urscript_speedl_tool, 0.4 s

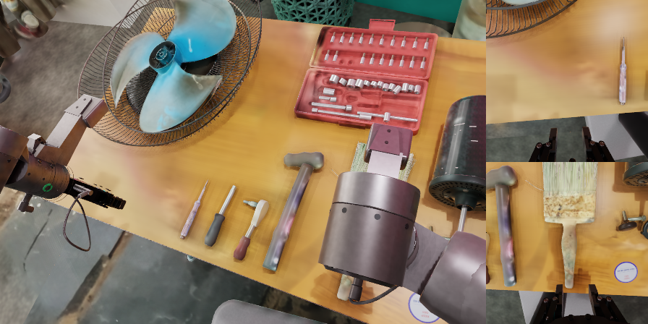R 11 587 129, -3 99 15, 93 8 -36, 33. L -422 599 256, 6 99 12, 91 -1 -42, 32. Camera 714, -24 87 44, 96 27 0

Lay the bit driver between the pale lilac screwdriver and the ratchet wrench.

speedl(in_tool([0.003, -0.001, 0.001, 0.00, 0.00, 0.00]), a=5) # right
rq_move(133) # right
speedl(in_tool([0.000, 0.000, 0.000, 0.00, 0.00, 0.00]), a=5) # left
rq_move(135) # left
